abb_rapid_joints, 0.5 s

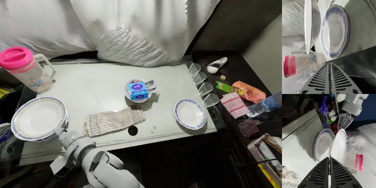R joints -54 -19 -43 -91 -57 8 41, 409 137 141, 59 63 -50, 30 40 86, 3. L joints 58 53 24 -58 40 -37 -17, 466 374 93, 78 -37 -50, -45 21 -87, 3. Base. Camera 222 -117 729, 47 -21 -86, -18 -97 14
T_ROB_R: MoveAbsJ [-53.6,-19.3,-42.6,-90.6,-56.9,7.8,41.0], vmax, fine, tool0;
T_ROB_R: g_MoveTo 2.6;
T_ROB_L: MoveAbsJ [58.2,53.0,23.7,-58.5,40.1,-36.9,-16.5], vmax, fine, tool0;
T_ROB_L: g_MoveTo 2.8;
Set_base [0.0,0.0,0.0];

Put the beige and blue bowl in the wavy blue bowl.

T_ROB_R: MoveAbsJ [-56.3,-18.6,-35.9,-92.2,-58.2,9.0,41.5], vmax, fine, tool0;
T_ROB_R: g_MoveTo 0.0;
T_ROB_L: MoveAbsJ [58.3,53.1,23.6,-58.5,40.0,-36.9,-16.5], vmax, fine, tool0;
T_ROB_L: g_MoveTo 3.4;
Set_base [-0.1,0.0,0.0];
